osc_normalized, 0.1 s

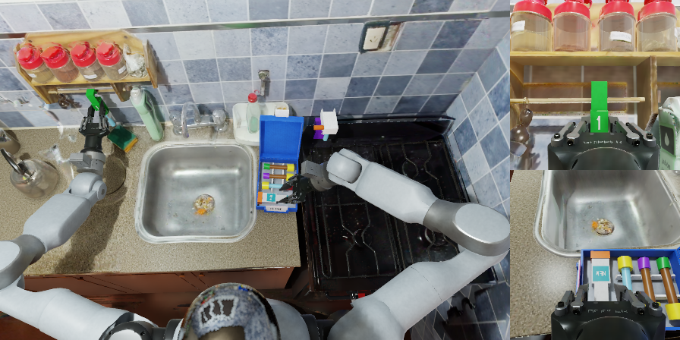R 443 -120 54, 7 57 -82, 99 -11 1, 40. L 732 484 229, 99 0 16, 0 -100 0, 26. Camera 21 -42 1143, 43 1 -90, -3 -100 -2

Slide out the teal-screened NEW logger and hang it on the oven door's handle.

[0.000, 0.008, -0.010, 0.000, 0.000, 0.000, 0.19, 0.019, -0.002, 0.003, 0.000, 0.000, 0.000, 1.00]
